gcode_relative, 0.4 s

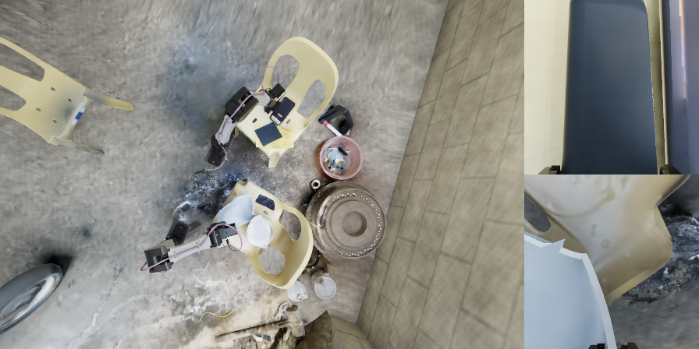R 191 -106 149, -10 -1 -99, -71 -69 8, 5. L 147 677 35, 6 27 -96, 96 -27 -1, 35. Camera 309 198 1494, -2 4 -100, 90 43 0

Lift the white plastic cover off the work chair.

T1 G91 G1 X23.1 Y-49.9 Z-5.3 A1.3 B-0.2 C12.6 S0.0
T2 G91 G1 X42.1 Y-3.5 Z-4.8 A1.3 B-0.4 C2.8 S0.0
